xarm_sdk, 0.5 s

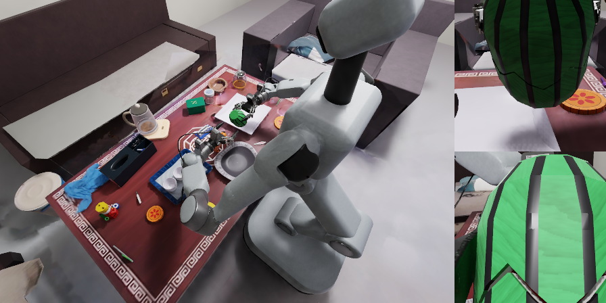R 393 -63 266, 2 100 0, 100 -2 -5, 80. L 393 -22 226, -1 -100 -1, -100 1 5, 98. Camera -49 535 1035, 36 -43 -83, -76 -65 0
right.set_servo_cartesian([392.6, -62.7, 265.8, -91.5, -87.0, 0.2])
right.set_gripper_position(679)
left.set_servo_cartesian([393.3, -21.7, 226.2, 100.8, -86.9, -11.5])
left.set_gripper_position(832)

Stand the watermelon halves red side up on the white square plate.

right.set_servo_cartesian([392.7, -62.7, 266.1, -93.2, -87.0, 1.9])
right.set_gripper_position(537)
left.set_servo_cartesian([392.0, -71.7, 223.8, 95.7, -86.7, -7.2])
left.set_gripper_position(839)
